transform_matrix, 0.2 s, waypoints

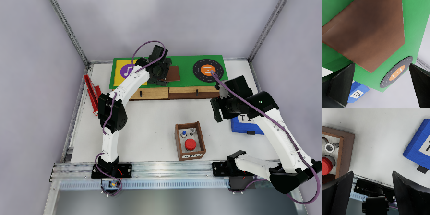R 192 -225 236, 46 17 -87, 35 -94 0, 65. L 467 10 202, 58 -19 -79, 76 -22 61, 91. Camera -178 35 956, 50 1 -87, -1 -100 -2
right matrix: 0.818 0.346 0.460 0.192 0.302 -0.938 0.168 -0.225 0.489 0.002 -0.872 0.236; gripper: 0.065
left matrix: 0.288 0.762 0.581 0.467 0.957 -0.218 -0.189 0.010 -0.017 0.610 -0.792 0.202; gripper: 0.091

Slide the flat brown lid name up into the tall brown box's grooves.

right matrix: 0.818 0.346 0.459 0.192 0.302 -0.938 0.168 -0.225 0.489 0.002 -0.872 0.235; gripper: 0.064
left matrix: 0.298 0.796 0.527 0.454 0.955 -0.248 -0.166 0.014 -0.002 0.552 -0.834 0.175; gripper: 0.092
